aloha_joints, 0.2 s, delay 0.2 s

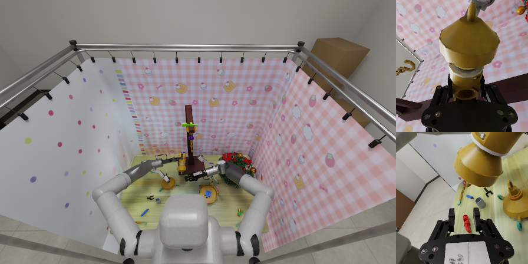R joints 73 36 -99 -73 93 13 66, 389 36 191, -29 95 -7, 78 20 -59, 29. L joints -86 45 117 -71 48 -22 67, 495 77 271, 13 -97 18, 51 -9 -86, 36. Camera -113 -31 1173, 69 0 -72, 0 -100 1
[-1.501, 0.777, 2.041, -1.243, 0.831, -0.384, 1.163, 0.51, 1.281, 0.629, -1.732, -1.278, 1.615, 0.229, 1.156, 0.41]

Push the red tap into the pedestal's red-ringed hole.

[-1.552, 0.773, 2.052, -1.176, 0.971, -0.598, 1.074, 0.35, 1.375, 0.592, -1.794, -1.396, 1.412, 0.214, 1.033, 0.41]
